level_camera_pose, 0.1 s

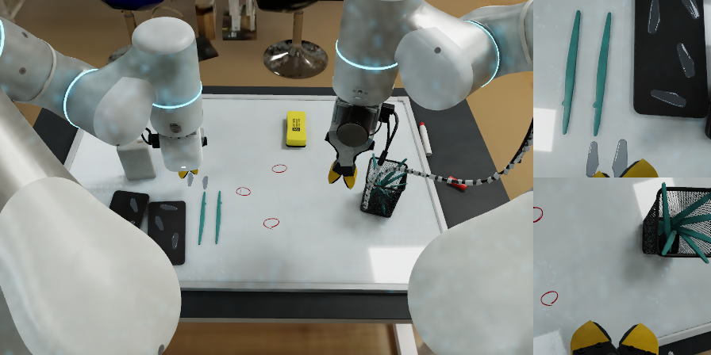R 150 671 547, -1 100 -1, 96 0 -28, 17. L -167 781 658, 0 100 0, -100 0 -6, 7. Camera 836, 1 77 64, 100 -1 0
R538668387499600499596500472017 L458695415500600500400500494007

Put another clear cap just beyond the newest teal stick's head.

R554668389500600499593500463017 L472696419499600500400499498000
